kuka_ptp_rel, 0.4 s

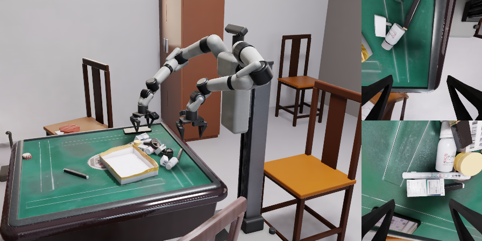R joints -50 53 -65 -100 -22 10 -65, 450 -190 87, 4 3 -100, 88 47 5, 89. L joints -55 73 -74 -141 -6 58 -58, 306 186 163, 0 0 -100, -100 -2 0, 89. Camera 890 1712 840, -31 -89 -34, -94 33 0

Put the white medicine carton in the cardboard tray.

R: PTP_REL {A1 0.51, A2 -1.31, A3 0.96, A4 2.45, A5 -0.86, A6 -2.19, A7 0.00}
